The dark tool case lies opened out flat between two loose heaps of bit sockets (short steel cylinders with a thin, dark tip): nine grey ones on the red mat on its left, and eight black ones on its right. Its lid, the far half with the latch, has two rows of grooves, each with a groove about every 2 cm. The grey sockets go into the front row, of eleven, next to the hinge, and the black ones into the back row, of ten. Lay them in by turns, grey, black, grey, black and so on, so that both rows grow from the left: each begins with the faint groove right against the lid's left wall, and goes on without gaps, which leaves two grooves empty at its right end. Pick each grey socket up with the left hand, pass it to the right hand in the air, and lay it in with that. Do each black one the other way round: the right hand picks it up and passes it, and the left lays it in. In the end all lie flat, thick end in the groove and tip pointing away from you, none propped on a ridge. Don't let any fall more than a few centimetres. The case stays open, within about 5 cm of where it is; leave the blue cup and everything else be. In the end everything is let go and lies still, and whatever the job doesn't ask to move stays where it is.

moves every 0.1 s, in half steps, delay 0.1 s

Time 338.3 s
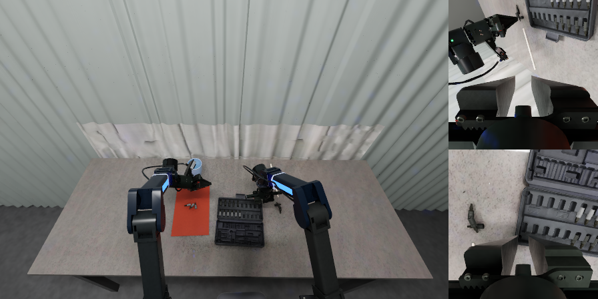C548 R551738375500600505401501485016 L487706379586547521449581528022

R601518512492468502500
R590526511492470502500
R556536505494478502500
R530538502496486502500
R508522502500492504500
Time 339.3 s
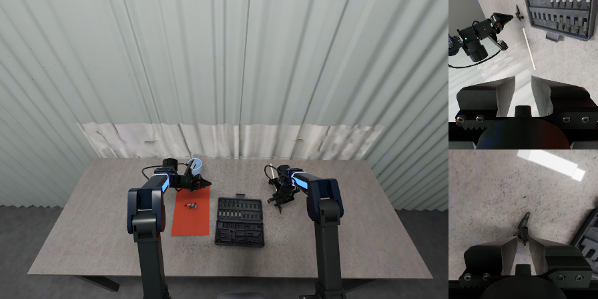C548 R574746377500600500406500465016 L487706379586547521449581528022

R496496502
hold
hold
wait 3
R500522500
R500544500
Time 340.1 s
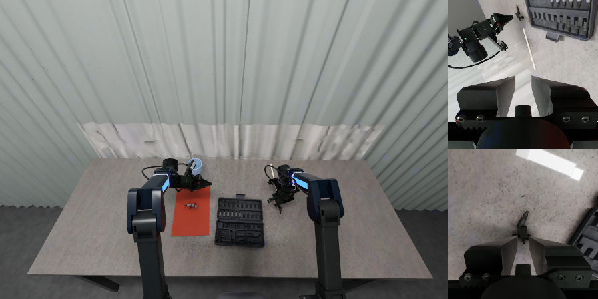C548 R574746378499600500406499465016 L487706379586547521449581528022

R500548498
R502540496
R502520500
R500512500
R502506498
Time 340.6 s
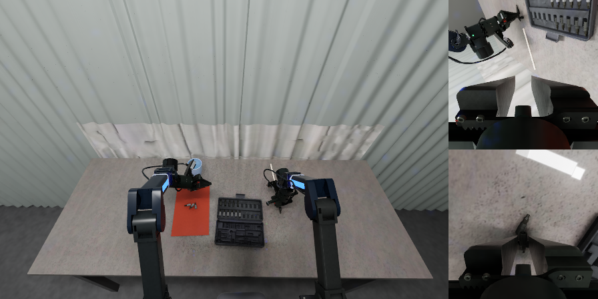C548 R574753378499600501406499465016 L487706379586547521449581528022

R502506496
R502504496498500500483
R502504496498500500483
R500504496498500500490
R500504496498500500490
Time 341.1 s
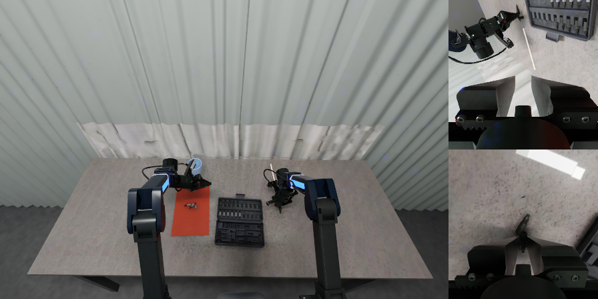C548 R574753378499600500406499465011 L487706379586547521449581528022

R502504496498500500490
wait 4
R500480498
R500458498
R482428501501502514490
R461408508508502533490
R419402509511504553490
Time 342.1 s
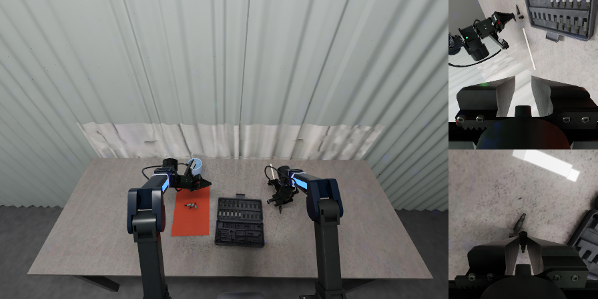C548 R572745377494600499406494465011 L487706379586547521449581528022

R385402505510506563490
R362410502508506569490 L518502505
R351414505508504571490 L538504508
R347420509508504573490 L559508511
R349420511510506573490 L567512516
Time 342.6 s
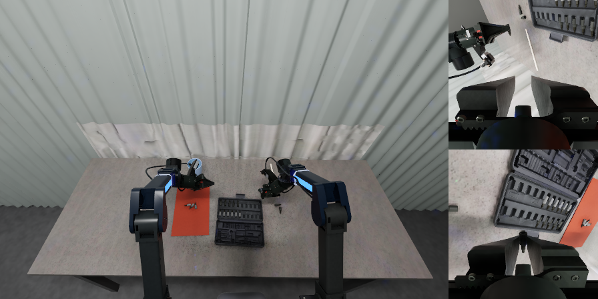C548 R545726378447585506419451468011 L492706380587546520450582529022

R359428512510506567490 L563512518
R369432515509504561490 L557512517
R397446516507504548490 L541510516
R421458515508502539490 L531508514
R457476512505502522490 L513504511
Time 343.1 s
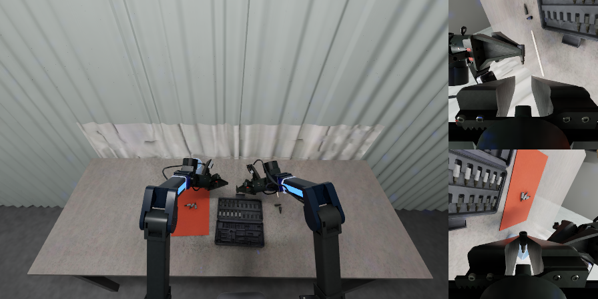C548 R515715379415550512448420469011 L507709382587546519450582528022

R482482507503500510490 L501500510
R496486506 L498500508
R496488504 L496500508
R496488504 L496500508
R496488504 L496500508
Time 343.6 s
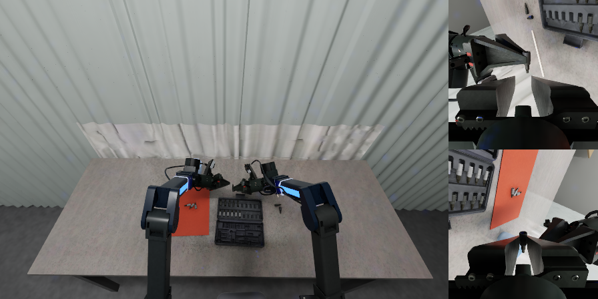C548 R513714380413548512451418469011 L507709382586547519450582528022

R498490504 L498500506
R498492502
R498494502
R498496502
R498496500
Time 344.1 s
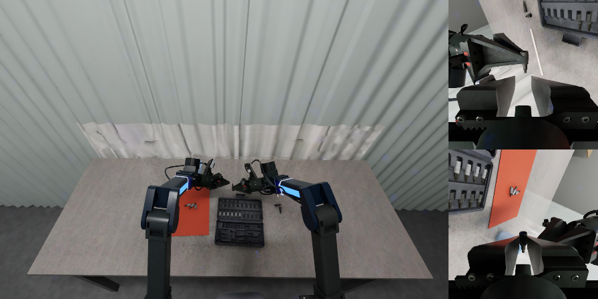C548 R513714380412547513452418468011 L507709383586547520449581528022

hold
hold
hold
hold
L518514505496496498500
L537528510492492496500
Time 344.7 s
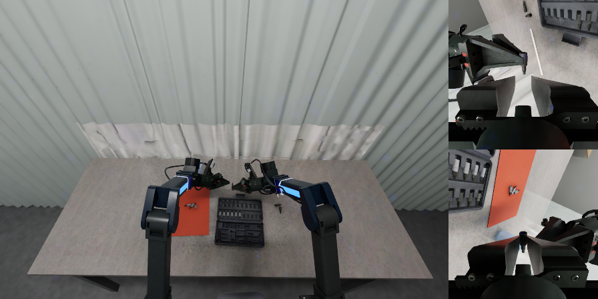C548 R513713380412546513452418468011 L507709383586547521449581527022

L538526508492494496500
L526514503
L508502502
hold
L498500500500498500479
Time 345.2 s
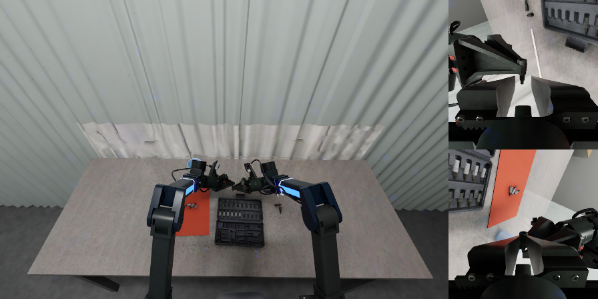C548 R513713380412546513452418468011 L513713385586546521450583523022

L498500500500500502479
L498500500500500502491
L498502500500498502495
L498502500500498502495
L498500500500498502495
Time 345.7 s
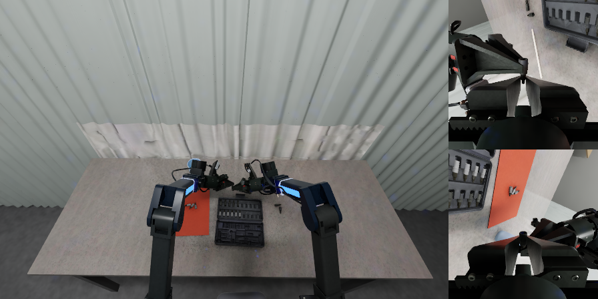C548 R513713380412547513452418468011 L513713384586546521450584523007

hold
hold
hold
hold
R502500502502500500514
R502500502502500500512
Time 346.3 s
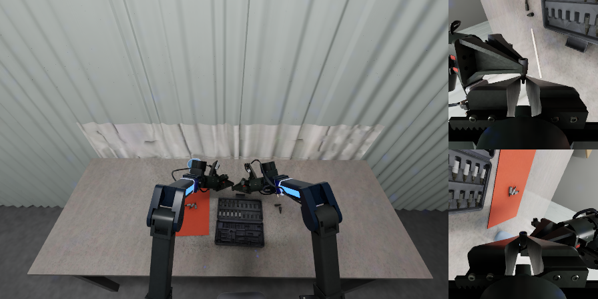C548 R513713380412546513452418468012 L513713384586546522449583523007

R504498500502502500508
R504498500 L504494498
R536490500 L504516496497502512495
R568482500 L502536494494502528495
R606474500 L516562497491498548495
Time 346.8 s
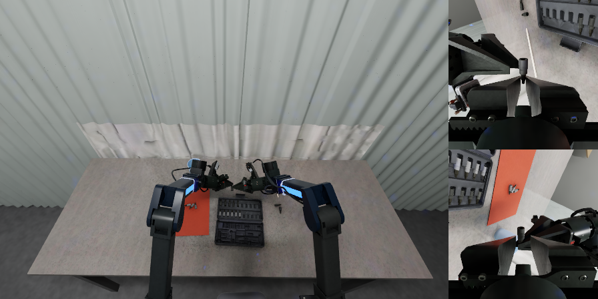C548 R516711380412546514452419467021 L512715385582552523444580520007

R622474499 L530580496487496559495
R628474497 L542584496484496565495
R628474497496496498500 L540580496484496567495
R615478495496496500500 L532582496486494567495
R603486490494496500500 L526584495484490569495
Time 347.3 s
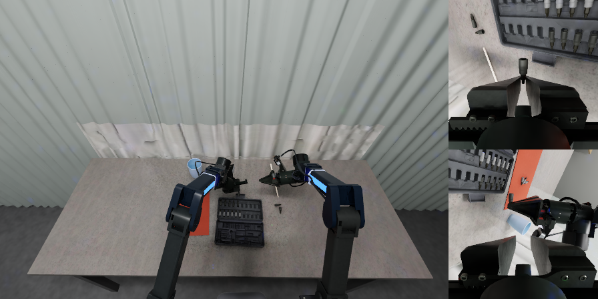C548 R547703384413546517451420466021 L522730386549585518413547514007

R577492488494496502500 L514582493484490563495
R557494489494496502500 L503578488487492555495
R525498489496496504500 L493562488490494533495
R505502490494496504500 L487550489493496518495
R494502494496498504500 L490534499498496506495
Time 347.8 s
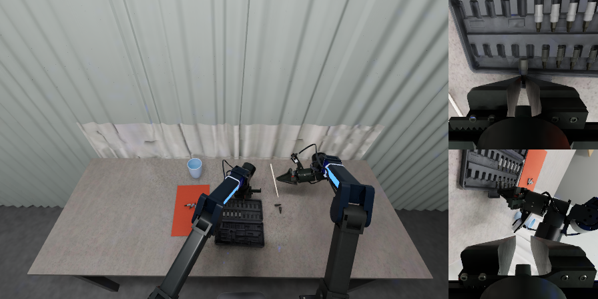C548 R563700384413547515450420466021 L527746384513598512401512510007

R494502494 L494528502
R494502494 L496526502
R494500496 L496524498
R496500496 L496522498
L498518500
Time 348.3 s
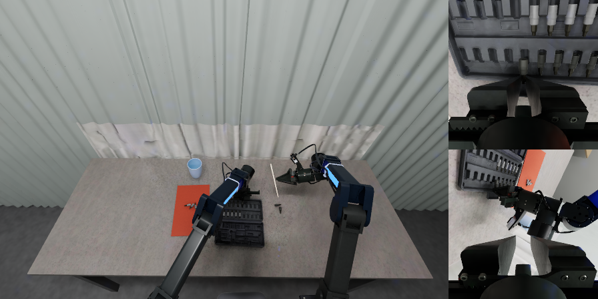C548 R562700383413546514452419466021 L526750385512599512401511508007

L498514500
L496514498
L496512500
L496508500
L496508500
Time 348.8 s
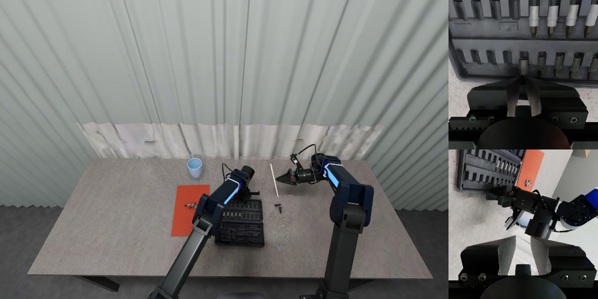C548 R562700383412546514452419467021 L526752385512599512401511508007

L496508500
L496508500
L498506500
hold
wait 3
L500500498500500500514
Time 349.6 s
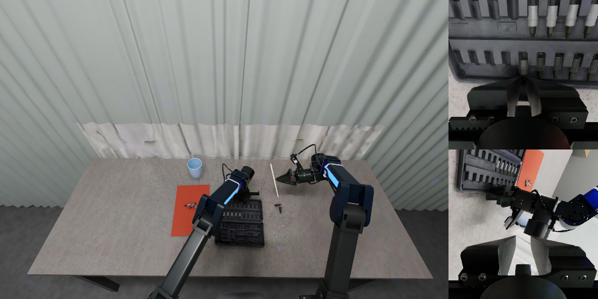C548 R562700383412546514452419467021 L526752385511599512401510508007

L500500498500500500511
L500498500500500500507
L502494502
L502474502
L500456500
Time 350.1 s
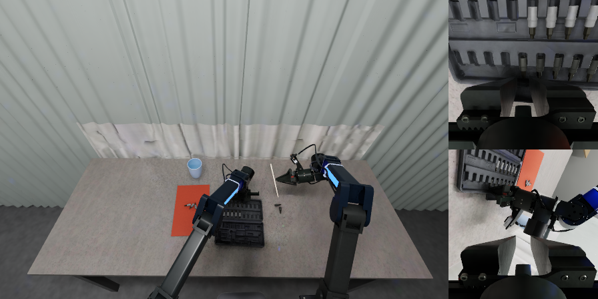C548 R562700383412546514452419467021 L526752385511599511401510508017

L476438497498496502500
L452430495496492502500
L408442491494488504500
L373460485492484506500
L359476486492482506500
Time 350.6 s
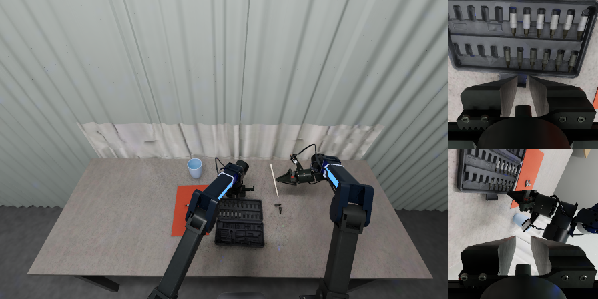C548 R562700383412546514452419467021 L510739382507600507400507499017

L361482486494486506500
L365492484494486506500
L365500484494488506500
L377512487496488506500
L387520487496490506500
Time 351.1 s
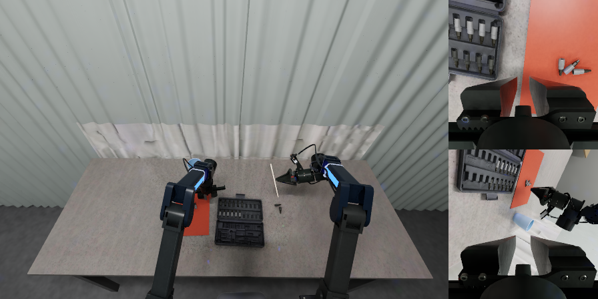C548 R562700383412546514452419467021 L480738378502600501401502485017

L422528492498494504500
L454534495
L486520499
L498510500
hold
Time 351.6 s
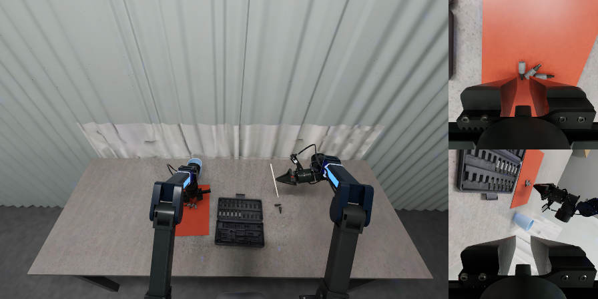C548 R562700383412546514452419467021 L465744377499600500402499480017

hold
hold
hold
hold
L502528498
L502556498
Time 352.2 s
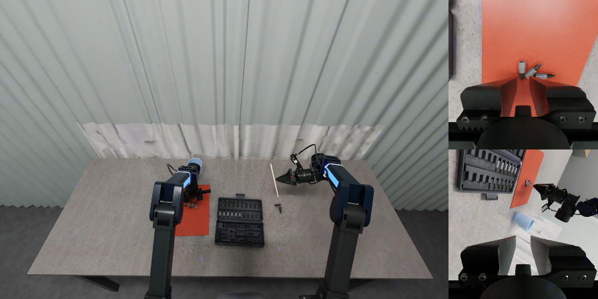C548 R562700383412546514452419467021 L465744377499600500402499481017

L502558498
L502542500
L502526506
L502522504
L500514500
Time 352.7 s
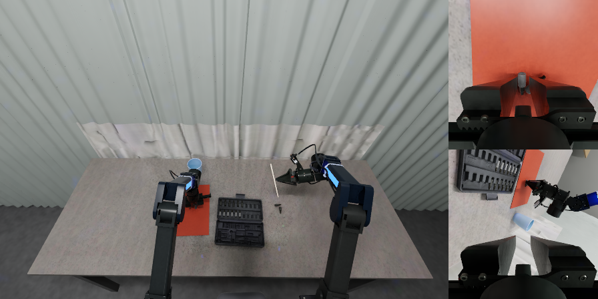C548 R562700383412546514452419467021 L465755376499600500402499481017

L500506502
L500502502
hold
L500500502500500498484
L500500502500500498484
L500500500500500500490
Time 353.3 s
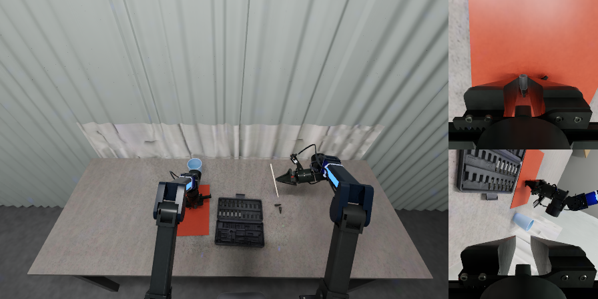C548 R562700383412546514452419467021 L466756376500600500402500482012

L502500500500500500490
L500500500500500500490
hold
L500478500
L500456500
L512430501505506484490
L526414505510512467490
R470506500 L556404505515518449490
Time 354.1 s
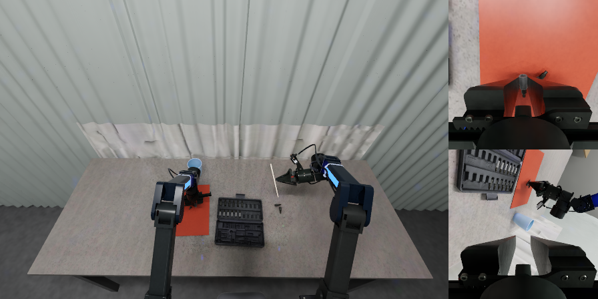C548 R562700383412546514452419467021 L467748376506600501401506484012

R440510503 L580402501519522441490
R405512507 L604404502524524435490
R389512510 L614406507528524433490
R385514513 L620412509532522436490
R387516516 L622416509534520436490
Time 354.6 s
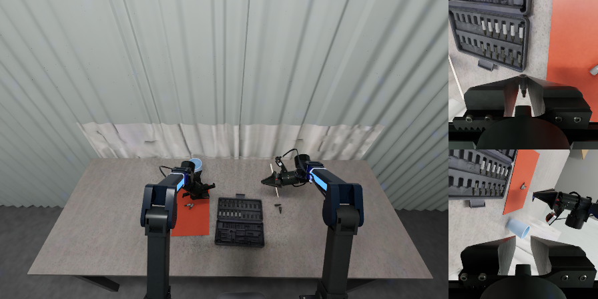C548 R543704382412546511453418468021 L486729377552585512415552502012

R397514516 L618424511534518440490
R407510517 L607430512531514444490
R429508516 L583444513527510455490
R447512513 L565456514522508465490
R475508511 L535470512513504481490
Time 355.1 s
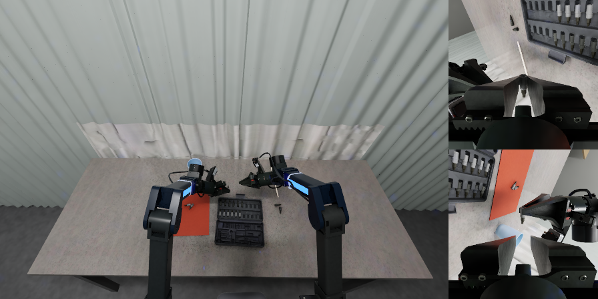C548 R520707383412546512453418468021 L510717378582553519443579524012

R491504510 L516482505507502490490
R501502510 L504492500
R502502508 L502492500
R502502508 L502492500
R502502508 L504492500
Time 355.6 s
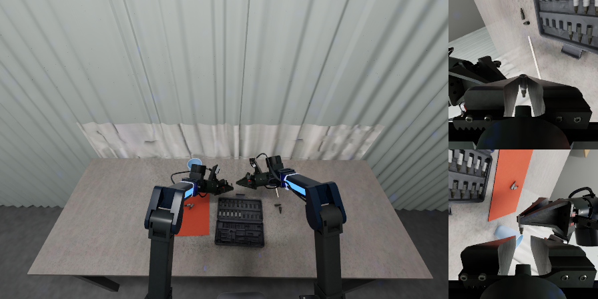C548 R518708383412546512452418468021 L513715379585548521448581528012

R500502506 L502494500
L500496500
hold
hold
hold
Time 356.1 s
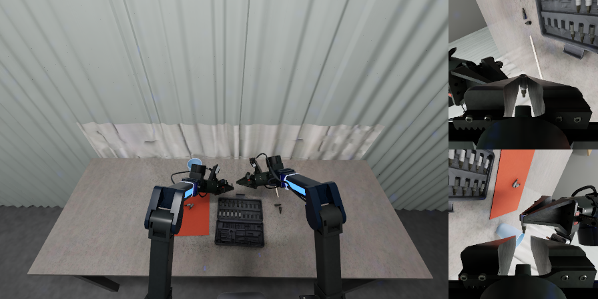C548 R518708384413547514451419468021 L513714379586547520449581528011

R476510503496496500500
R454522505494494500500
R460520500494496500500
R474512497
R494502504
R502498506
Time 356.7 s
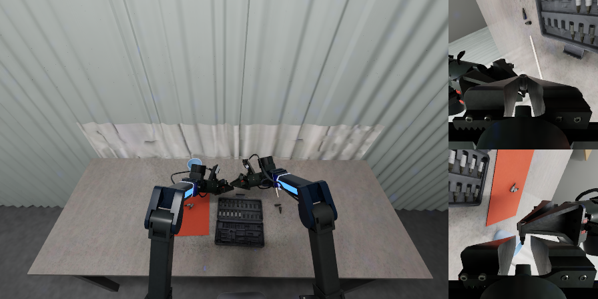C548 R511712384412547510452418469021 L513714379586547520449581528011

R502498502500500500478
R502498502500500500478
R502500500500500500492
R502500500500500500494
R502500500500500500494
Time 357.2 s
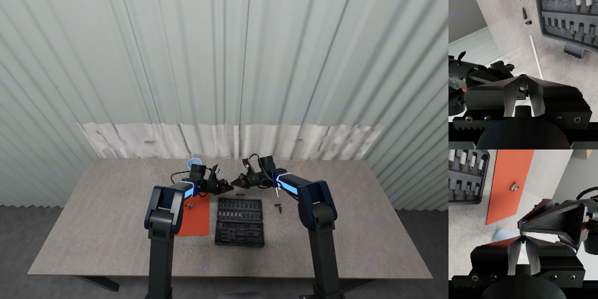C548 R511712385413547510452418469006 L513714379586547520449581528011

R502500500500500500494
L500500500500500500514
L500500500500500500512
L498498500500500500509
hold
R513524491493504478494 L470488496
R529548484486510457494 L442478493
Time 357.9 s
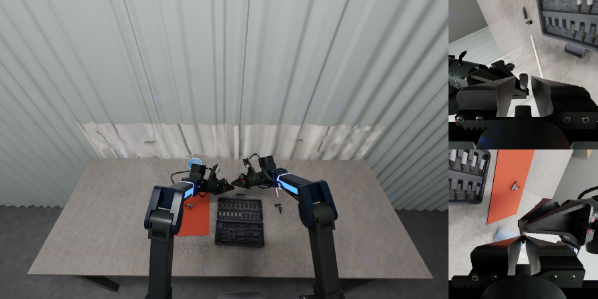C548 R512712385414549511450419470006 L512713379586547520449581529022

R546574467482518431494 L416472497
R555584457481524417494 L410474501
R559592453483530409494 L428482500
R557598449485532407494 L446486497
R548592461491534415494 L476494495
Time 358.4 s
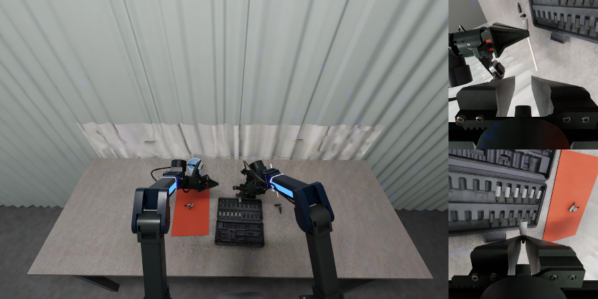C548 R523732375464593512407465491006 L492707380586547522449581528022

R542590470494534422494 L494500496
R531568486499524452494 L502504496
R524550493499512478494 L502504498
R516532503500506492494 L502504498
R510528503502504496494 L502504498
